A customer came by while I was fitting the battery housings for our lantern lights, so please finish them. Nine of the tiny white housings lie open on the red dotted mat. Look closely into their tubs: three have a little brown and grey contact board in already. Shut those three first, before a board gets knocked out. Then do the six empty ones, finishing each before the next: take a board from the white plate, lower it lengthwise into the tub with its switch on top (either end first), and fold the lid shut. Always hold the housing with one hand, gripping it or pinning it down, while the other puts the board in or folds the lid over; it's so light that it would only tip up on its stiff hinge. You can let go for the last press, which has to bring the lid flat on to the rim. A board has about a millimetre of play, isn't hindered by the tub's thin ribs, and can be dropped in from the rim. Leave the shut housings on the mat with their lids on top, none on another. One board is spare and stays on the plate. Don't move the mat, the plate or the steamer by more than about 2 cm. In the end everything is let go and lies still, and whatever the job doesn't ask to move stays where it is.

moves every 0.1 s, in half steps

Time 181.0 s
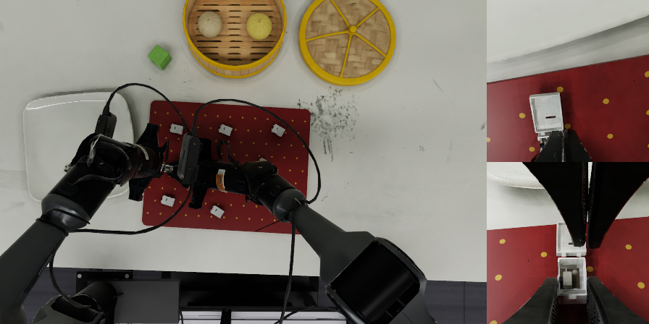C587 R463671253415552513515501599015 L456666256505600501525498597000

L479500495492494467500
L479500495492494464500
L481498496491494462500
L481496496492494464500
L481496496492494464500
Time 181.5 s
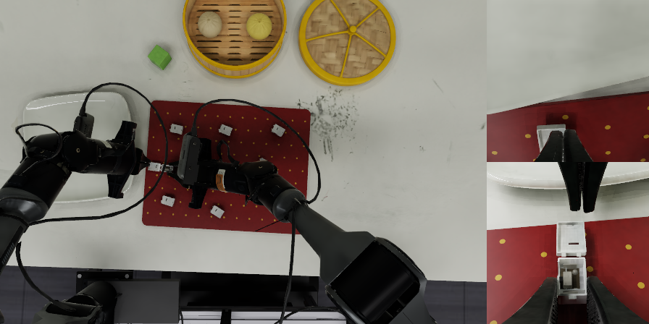C587 R463671253415552513515501599015 L450666257527596498519496598000

L485502493489496466500
L490506490488496469500
L500512490490498475500
R500496500 L508514490494498480500
L512510492495500486500
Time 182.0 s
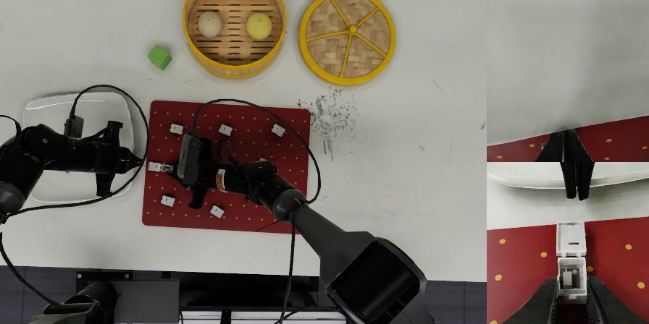C587 R463671253415552513515501599015 L447668257541591496516498599000

R500490500 L513510491496500491500
R500484500 L513512494496500491500
R501484502 L511510495497498492500
R499484503 L509508496497498492500
R499482503 L508508497498498494500
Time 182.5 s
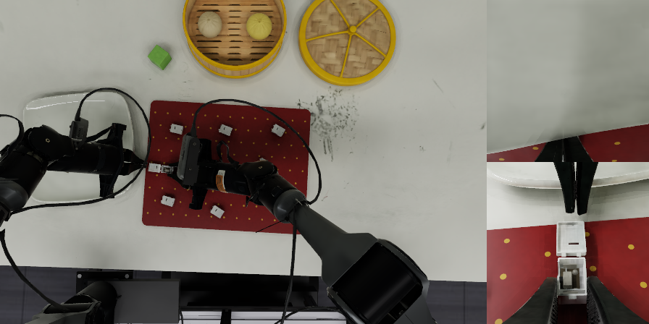C587 R463671253416553512515502599015 L448670256543590494517498599000

R499484503 L506506498
R498486504 L506504498
R498488504 L504504499
R498488504 L504504499
R498488504 L504502499
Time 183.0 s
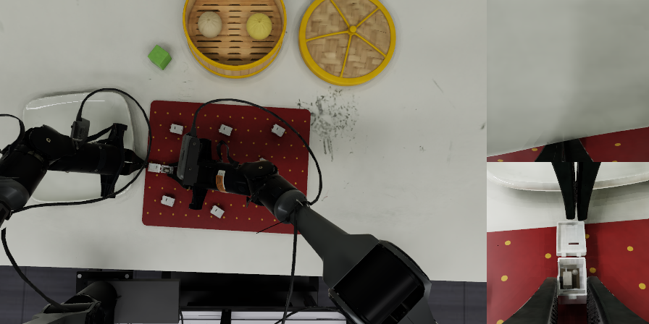C587 R463670253416553512515502599015 L448670256544589494517498599000

R498490504
R499492503
R498496501
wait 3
L505500497
L509500496
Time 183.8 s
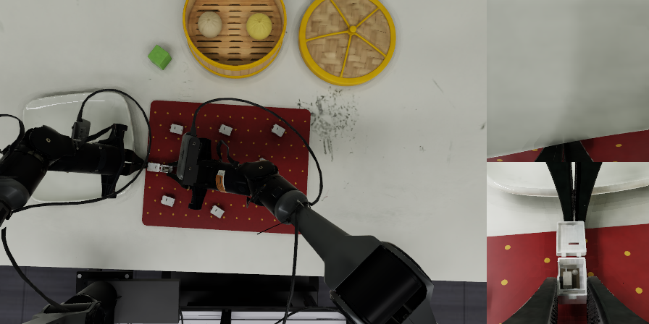C587 R463669253416552512515501599015 L449670256545589494516499599000

L517502496
L521502495
L519498496
L515496497
L510488500
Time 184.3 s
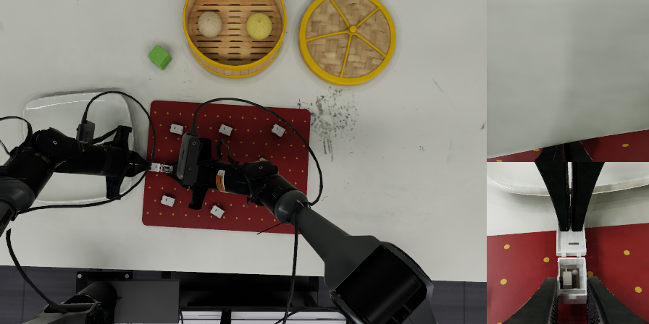C587 R463669253416552512515501599015 L451671255545589494516499599000

L509480499
L509472499
R500502500 L511468498501500502500
R499506498 L515470497500502507500
R499510498 L519474496501504512500
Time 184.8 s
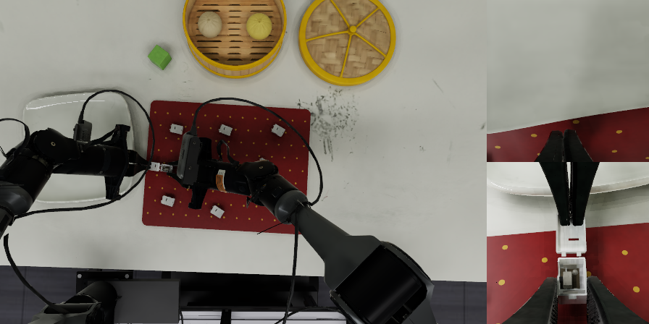C587 R463669254416552513516501599015 L451669255543590495513499599000

R499514498 L524478496502504520500
R498516497 L527482494505504528500
R498512497 L530484494505502535500
R498510497 L528484498507500539500
R498512494 L523486506510498536500
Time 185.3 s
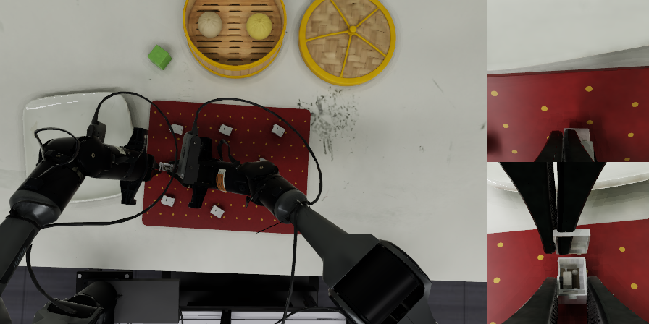C587 R463670254416552514517501599015 L457667253523597494516502599000

R498512494 L523488506511498534500
R498510494 L525492507511500526500
R498510494 L525496507510500522500
R499508496 L520494508509500520500
R499504496 L516492506506500520500
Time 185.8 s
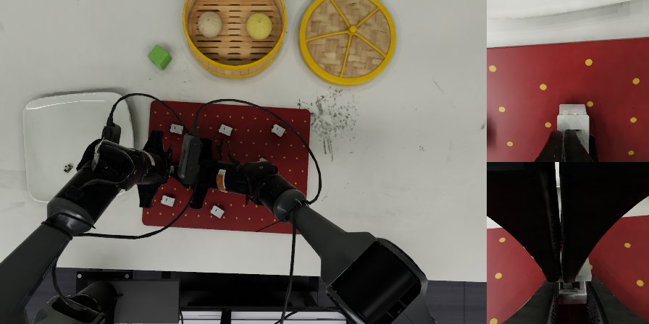C587 R463671253416552513516501599015 L461667253507600499515500599000

L510490508506500515500
L506490505503500512500
L501492504503500508500
L499494503
R502500499500500500516 L499496503
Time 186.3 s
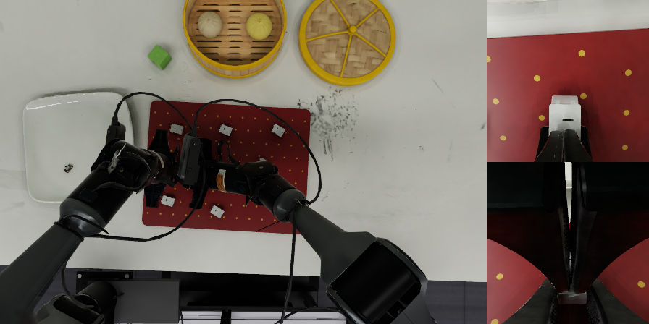C587 R463671253415552513515501599017 L462666253502600500514499599000

R503500501500500500516 L499500503
R513490498499500498511 L499508503
R519482496 L502514503
R521480495 L502512503
R522476500 L502512503
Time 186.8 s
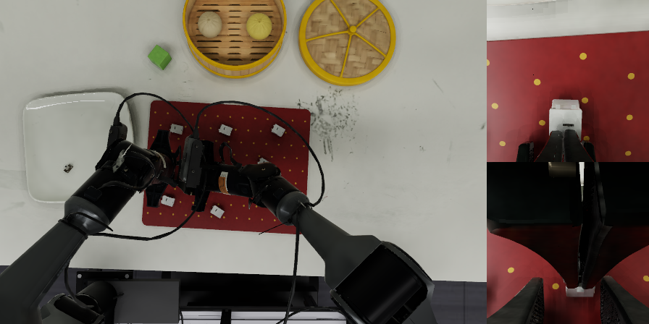C587 R465670252416553512514501599030 L462668253500600500515500599000

R521476502 L501512502
R519476504 L501512502
R518476502 L500512500
R516480501 L500510500
R517482500 L500508500
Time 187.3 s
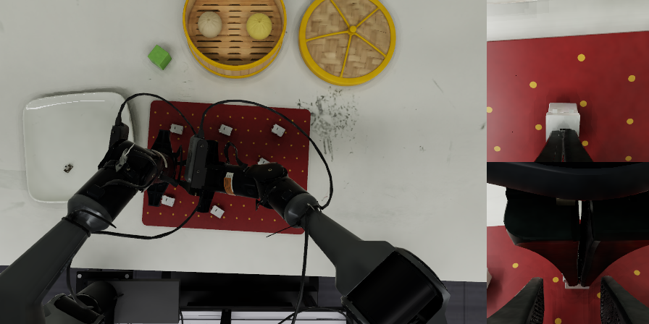C587 R467667252416552512515501599030 L462669253500600500515500599000

R518482502 L500508500
R514484503 L500506500
R509486503 L500506500
R507490503 L499506498
R507490503 L499506498
R507490503 L500504500
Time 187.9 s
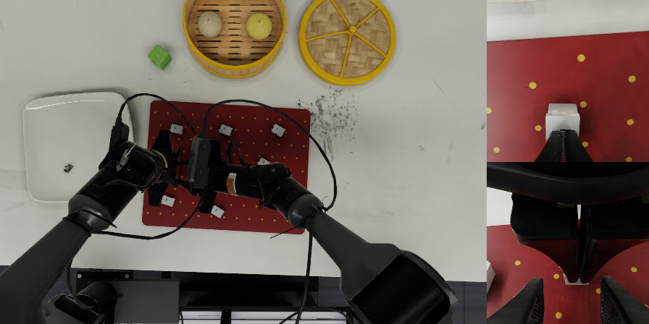C587 R468666252416552512515501599030 L462669253500600500515500599000

R507490503 L500504500
R505492504 L500504500
R504496502 L500504500
L500504500
L500504500
